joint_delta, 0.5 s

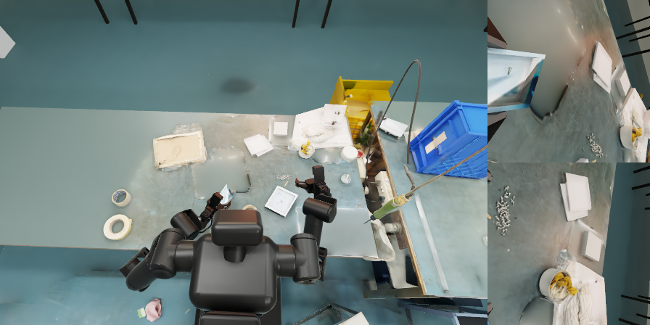R joints 0 -11 -15 -133 21 72 52, 460 -331 171, 78 21 -59, 26 -96 0, 107. L joints 16 39 -25 -140 23 46 15, 352 97 89, 75 -38 -55, -52 -84 -14, 63. Camera -120 -34 1335, 49 2 -87, 4 -100 0

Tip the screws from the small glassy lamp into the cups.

L446514383467445543484459
